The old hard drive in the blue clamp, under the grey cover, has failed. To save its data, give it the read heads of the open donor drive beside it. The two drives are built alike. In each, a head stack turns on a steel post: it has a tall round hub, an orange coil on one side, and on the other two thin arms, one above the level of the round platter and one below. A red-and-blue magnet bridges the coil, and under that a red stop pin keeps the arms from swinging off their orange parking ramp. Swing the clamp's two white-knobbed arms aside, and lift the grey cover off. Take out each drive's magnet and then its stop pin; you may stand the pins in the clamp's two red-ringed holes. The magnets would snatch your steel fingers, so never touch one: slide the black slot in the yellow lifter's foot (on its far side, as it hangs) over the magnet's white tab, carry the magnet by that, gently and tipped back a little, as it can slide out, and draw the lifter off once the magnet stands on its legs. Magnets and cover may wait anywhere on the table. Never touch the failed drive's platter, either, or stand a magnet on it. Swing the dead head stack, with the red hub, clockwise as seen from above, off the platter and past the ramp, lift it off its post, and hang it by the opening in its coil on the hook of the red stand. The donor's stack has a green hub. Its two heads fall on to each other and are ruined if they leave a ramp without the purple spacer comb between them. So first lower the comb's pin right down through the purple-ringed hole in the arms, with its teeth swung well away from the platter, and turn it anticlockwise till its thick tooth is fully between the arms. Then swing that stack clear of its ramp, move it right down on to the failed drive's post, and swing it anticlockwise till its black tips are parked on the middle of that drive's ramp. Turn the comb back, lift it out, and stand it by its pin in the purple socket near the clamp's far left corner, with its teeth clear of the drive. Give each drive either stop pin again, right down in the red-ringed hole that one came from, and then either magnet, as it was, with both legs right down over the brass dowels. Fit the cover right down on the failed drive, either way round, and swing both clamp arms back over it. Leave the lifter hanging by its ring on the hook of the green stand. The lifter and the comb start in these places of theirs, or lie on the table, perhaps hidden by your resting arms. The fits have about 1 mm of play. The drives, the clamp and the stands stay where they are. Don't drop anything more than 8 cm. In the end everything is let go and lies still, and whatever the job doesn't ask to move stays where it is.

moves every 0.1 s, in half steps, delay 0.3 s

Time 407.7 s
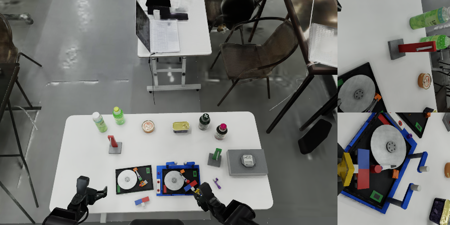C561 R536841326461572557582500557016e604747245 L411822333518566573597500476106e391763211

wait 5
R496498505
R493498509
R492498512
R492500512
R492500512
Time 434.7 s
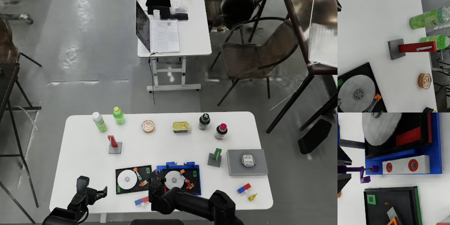C561 R484841352500572569400499501012e552759280 L411822333518566573597500476106e391763211

hold
R500508500
R500512500
R499514498
R499514498
R499510498500500500516
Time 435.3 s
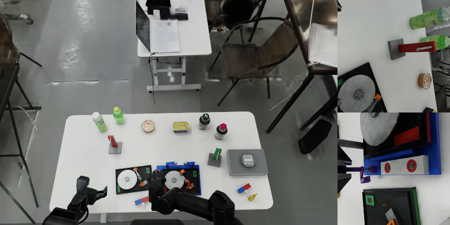C561 R485843352500572569400499502012e552760280 L411822333518566573597500476106e391763211

R499504498500500500516
R500502500500500500513
hold
hold
hold
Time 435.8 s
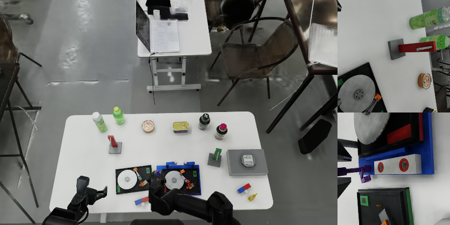C561 R484845352500572569400499501024e551760280 L411822333518566573597500476106e391763211

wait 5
R500468500
R500438500
R506452500501512513496
R515482498499522525500
R521506485494526527500
R521506485494526527500
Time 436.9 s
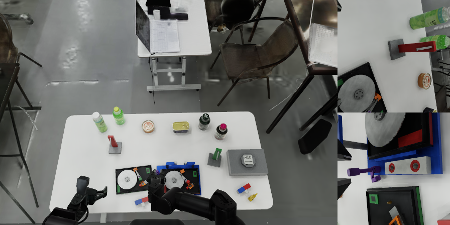C561 R485838352500572570400497503026e554759280 L411822333518566573597500476106e391763211

R519504485494528529500
R521506485494528529500
R520506487496526528500
R518504486496526528500
R516504486494526527500
